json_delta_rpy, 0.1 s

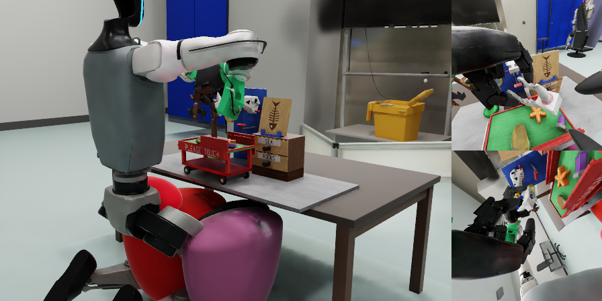R 250 -48 248, 70 52 -49, -68 69 -24, 40, tips 2 61 134, 0 110 127, -42 41 60. L 328 6 216, 3 -22 -97, -65 73 -19, 41, tips 2 -61 131, -2 -111 127, -42 -40 59. Camera -521 -933 352, 66 72 -20, 74 -67 0

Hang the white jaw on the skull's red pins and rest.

{"right": {"position": {"x": 4.4, "y": 2.1, "z": -2.4}, "grip": 0.50}, "left": {"grip": 0.00}}
